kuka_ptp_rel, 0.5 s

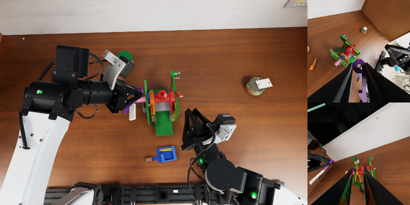R joints 67 42 31 -1 53 38, 224 -74 288, 97 23 -12, 14 -87 -48, 23. L joints -10 78 82 -62 44 16, 286 80 300, 24 -75 -61, -69 -58 43, 27. Camera 67 31 785, 36 0 -93, -2 -100 -1

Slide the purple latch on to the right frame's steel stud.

R: PTP_REL {A1 -1.94, A2 1.23, A3 0.15, A4 1.42, A5 -2.45, A6 -0.53}
R: GRIP(24.5)
L: PTP_REL {A1 -2.76, A2 -0.27, A3 -4.15, A4 19.20, A5 -2.91, A6 -30.58}
L: GRIP(0.0)
